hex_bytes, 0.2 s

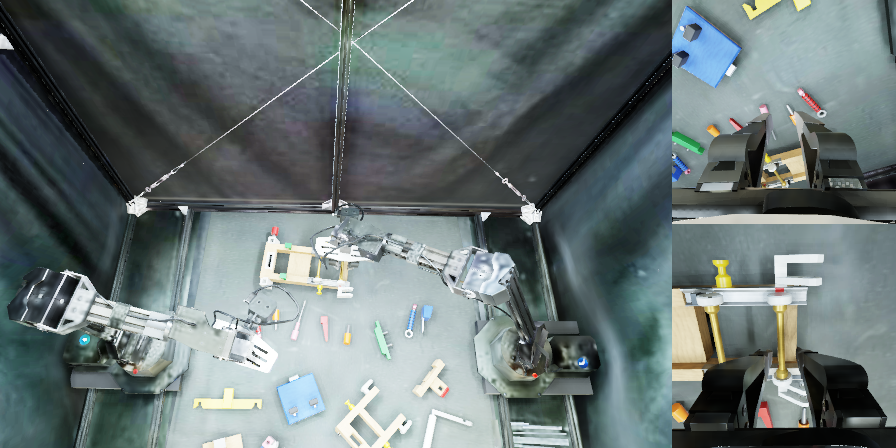R 55 1161 439, 1 100 0, 99 -1 -12, 20. L -162 1051 191, 7 99 15, -88 -1 47, 21. Camera 1236, 3 90 44, 100 -3 0

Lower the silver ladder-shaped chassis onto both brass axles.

7788716B382D8117C5A9886174982A71F71080F90A
